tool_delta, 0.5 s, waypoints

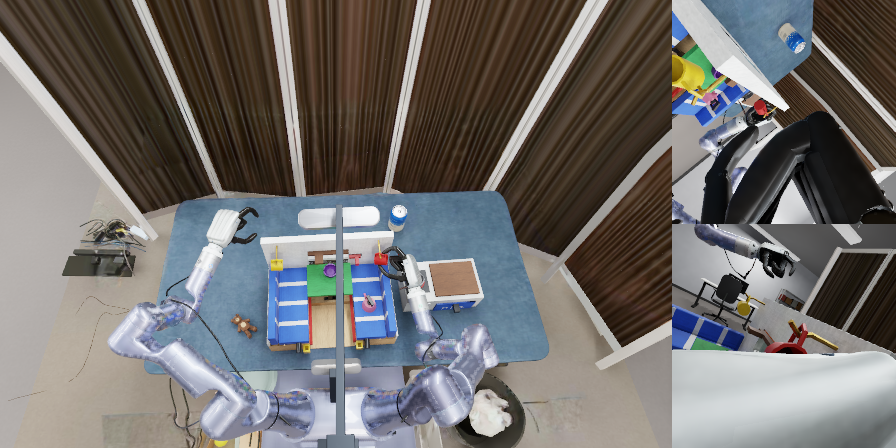R 152 1155 545, -96 -15 26, 30 -49 82, 37, tips -19 91 126, -33 121 145, -31 77 88, -46 80 76, -61 81 63. L -241 1012 589, 87 45 22, 11 -61 78, 49, tips 21 89 121, 42 130 141, 32 81 73, 48 82 65, 64 82 55. Camera 1389, 0 86 51, 100 0 0

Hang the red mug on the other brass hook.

R495498499501500500463t500500500i500500500m500500500 L501499500500500500506t500501499i500499500
